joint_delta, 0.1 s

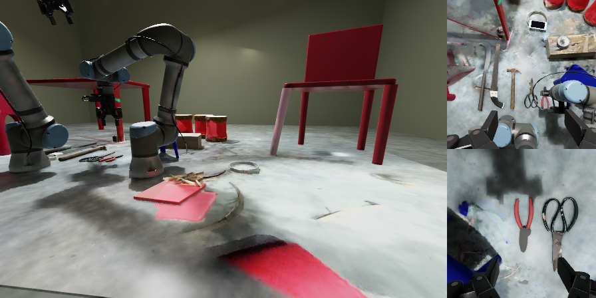R joints -14 -74 -122 -75 88 258, 218 8 197, 0 -1 -100, 3 100 -1, 80. L joints -94 -68 -46 -136 92 -4, 172 169 707, 38 -1 -93, 0 -100 0, 88. Camera -838 -757 312, 97 10 -21, 11 -99 1

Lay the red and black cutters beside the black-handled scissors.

R497518552437504497507
